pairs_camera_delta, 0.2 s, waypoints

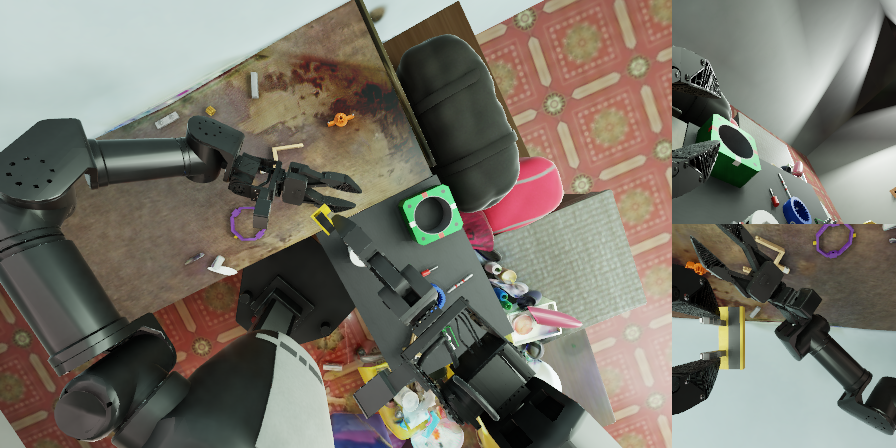R 9 3 423, -61 -65 46, -29 -36 -89, 39. L 43 -61 648, 97 21 13, -24 61 75, 43. Camera 819, 0 11 -99

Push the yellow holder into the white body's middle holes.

R: position x=+20 y=-20 z=-6 rotation rx=-3.6 ry=-6.2 rz=+5.7 grip=-39 | L: position x=-1 y=+0 z=+0 rotation rx=-0.5 ry=-0.3 rz=+0.5 grip=+1
